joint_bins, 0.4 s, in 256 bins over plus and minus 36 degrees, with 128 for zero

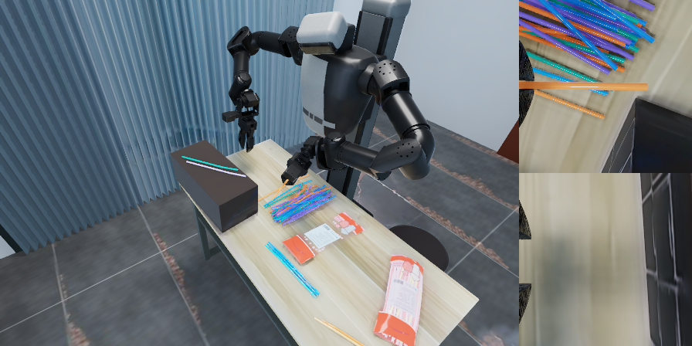R joints -67 -81 95 -133 -132 28 -60, 269 -266 127, 12 0 -99, 1 -100 0, 39. L joints -68 60 -106 -141 149 -21 51, 267 52 140, 12 -38 -92, 39 -83 40, 6. Camera 892 769 997, -43 -63 -65, -83 56 0

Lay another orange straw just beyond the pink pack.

128 128 128 128 128 128 128 112 157 131 171 172 140 137 121 0
